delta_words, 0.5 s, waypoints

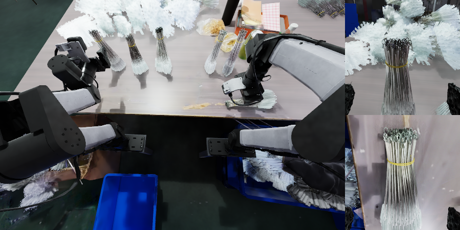R 311 458 283, 25 97 2, -9 0 100, 89. L -343 344 436, -4 1 100, 100 -2 4, 90. Camera 560, -2 93 37, 100 2 0

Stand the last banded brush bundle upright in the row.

R down 81 near 2 ccw 1 open 1 L right 0 tipaway 0 open 1
